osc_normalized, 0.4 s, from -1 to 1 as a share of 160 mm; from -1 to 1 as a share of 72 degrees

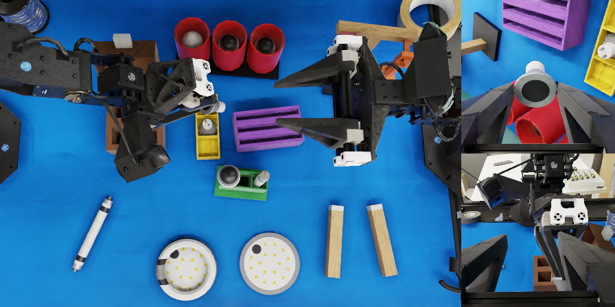R 0 -64 287, 0 100 0, 100 0 0, 39. L 37 37 156, 5 -68 -73, -15 72 -68, 33. Camera -145 21 757, 17 -4 -98, -1 -100 4

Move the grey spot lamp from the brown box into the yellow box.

[-0.003, 0.002, -0.002, -0.001, -0.001, 0.003, -0.25, -0.168, -0.077, 0.515, -0.435, -0.017, -0.046, 0.14]
